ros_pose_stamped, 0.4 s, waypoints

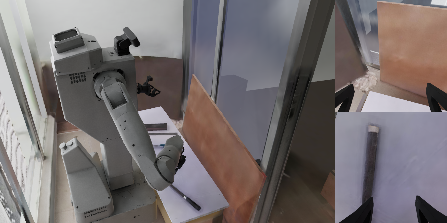R 300 -257 99, 2 1 -100, 86 51 2, 52. L 434 463 232, 91 21 -36, 23 -97 0, 89. Camera -225 -1433 1402, 31 77 -56, 93 -37 0
right_pose: {position: {x: 0.3004, y: -0.2572, z: 0.0990}, orientation: {x: 0.494, y: 0.869, z: 0.007, w: 0.005}}
right_gripper: {position: 0.0522}
left_pose: {position: {x: 0.4342, y: 0.4632, z: 0.2316}, orientation: {x: -0.819, y: -0.095, z: -0.562, w: 0.066}}
left_gripper: {position: 0.0891}

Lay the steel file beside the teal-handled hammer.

right_pose: {position: {x: 0.3007, y: -0.3554, z: 0.1022}, orientation: {x: 0.571, y: 0.821, z: 0.001, w: 0.006}}
right_gripper: {position: 0.0526}
left_pose: {position: {x: 0.4341, y: 0.4634, z: 0.2317}, orientation: {x: -0.819, y: -0.095, z: -0.562, w: 0.066}}
